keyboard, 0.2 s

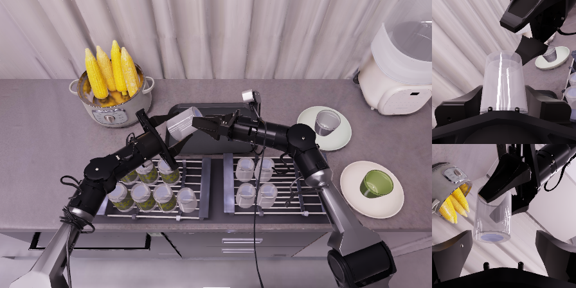R -35 522 377, -95 8 31, -27 -74 -62, 83. L -95 559 387, 72 15 68, 51 56 -66, 56. Camera 859, -1 86 51, 100 1 0

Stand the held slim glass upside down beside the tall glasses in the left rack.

R> a14 f3 w6 L> r2 x13
